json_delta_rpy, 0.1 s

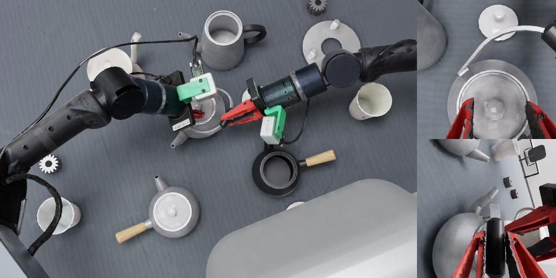R 378 -39 114, 3 92 -38, 43 33 84, 14. L 432 4 101, -7 -55 -83, -99 11 1, 40. Camera 216 69 919, 17 -7 -98, -38 -93 0

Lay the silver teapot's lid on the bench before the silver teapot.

{"right": {"position": {"x": 0.1, "y": -0.3, "z": -0.4}, "grip": 0.00}, "left": {"position": {"x": 0.5, "y": 0.8, "z": -0.1}, "rotation": {"roll": 0.1, "pitch": 0.1, "yaw": -0.2}, "grip": 0.40}}
